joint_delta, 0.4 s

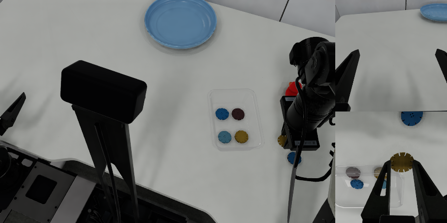R joints 17 105 -80 64 1 84, 257 -251 74, -1 0 -100, -92 -38 0, 28. L joints 0 1 -1 0 -2 3, 123 325 116, 100 -3 -3, -3 -100 -6, 97. Camera -92 -132 690, 45 18 -87, 37 -93 0

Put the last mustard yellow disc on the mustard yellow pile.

R610549421527497600499
